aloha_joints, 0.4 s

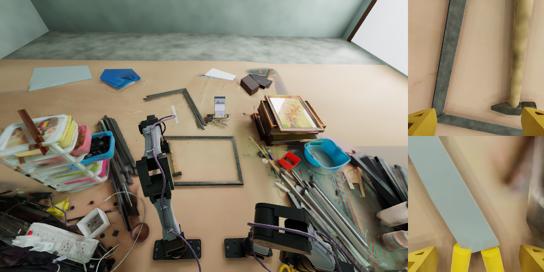R joints -109 78 34 -46 -3 -83, -51 -325 13, 5 -2 -100, -43 -90 -1, 55. L joints 15 119 108 -74 -1 0, 405 262 124, 8 3 -100, 25 -97 -1, 57. Camera -81 62 850, 65 -4 -76, -3 -100 3
[0.262, 2.076, 1.881, -1.290, -0.013, 0.008, 0.62, -1.907, 1.353, 0.591, -0.808, -0.058, -1.452, 0.60]

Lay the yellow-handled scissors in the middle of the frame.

[0.262, 2.066, 1.871, -1.268, -0.013, 0.009, 0.62, -1.907, 1.353, 0.591, -0.808, -0.058, -1.452, 0.60]
